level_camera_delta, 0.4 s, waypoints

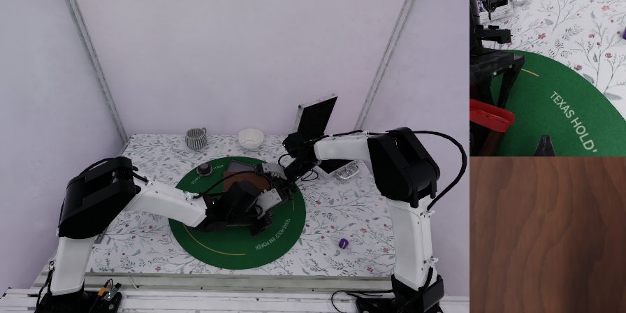R 126 612 526, -60 80 -3, -6 0 100, 86. L 112 588 408, 74 55 38, 35 16 -92, 0. Camera 655, 0 65 76, 100 0 0

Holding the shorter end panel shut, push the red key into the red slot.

R504502500501501497489 L509470504504504490500
